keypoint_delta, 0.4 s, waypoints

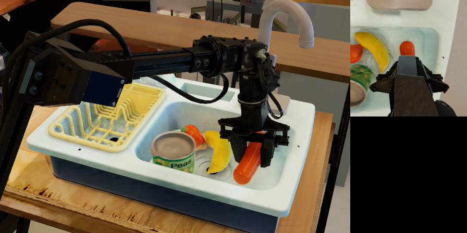R 115 445 534, 12 99 -8, 92 -14 -36, 25. Camera 513, 0 58 82, 100 0 0

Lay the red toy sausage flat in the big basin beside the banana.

R499521500512499503500500507
